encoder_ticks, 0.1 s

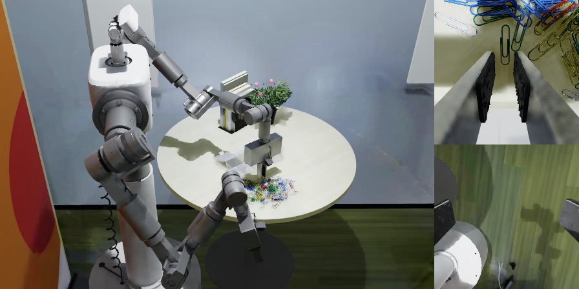R joints 122 -71 -82 -115 22 131 1, 403 -423 84, 28 1 -96, 1 -100 0, 94. L joints -133 -109 148 -59 -27 97 3, 532 55 12, 0 0 -100, -88 -47 0, 15. Camera 114 -1554 1297, 12 82 -56, 99 -14 0
3433,1236,1115,739,2293,3544,2060,94,539,810,3732,1381,1743,3152,2080,15

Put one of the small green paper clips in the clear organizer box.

3428,1236,1117,734,2295,3544,2060,94,539,808,3731,1382,1745,3152,2081,14
